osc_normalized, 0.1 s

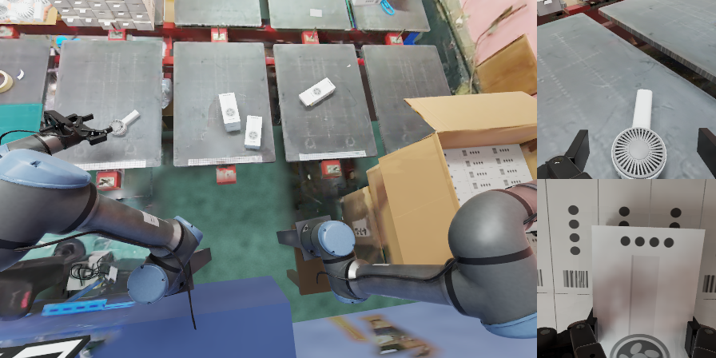R -89 -950 279, 0 0 -100, -99 10 0, 62. L 620 456 100, 59 -59 -55, -71 -70 0, 88. Camera 79 3 986, 21 -15 -97, -22 -97 11

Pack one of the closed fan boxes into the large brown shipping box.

[0.000, 0.000, 0.000, 0.000, 0.000, 0.000, -1.00, 0.000, 0.000, 0.000, 0.000, 0.000, 0.000, -1.00]
